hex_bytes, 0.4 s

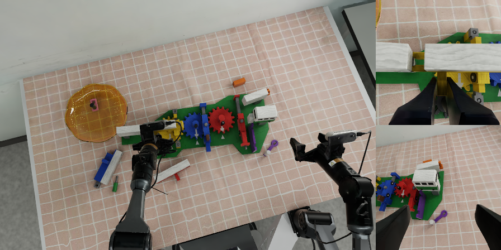R 374 920 197, -23 68 69, 97 13 19, 89. L -116 1097 243, 7 85 52, 98 -15 11, 12. Camera 1180, 0 97 26, 100 0 0

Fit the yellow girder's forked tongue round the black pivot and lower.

8008008008008008001CE8047B9801819813817FFF
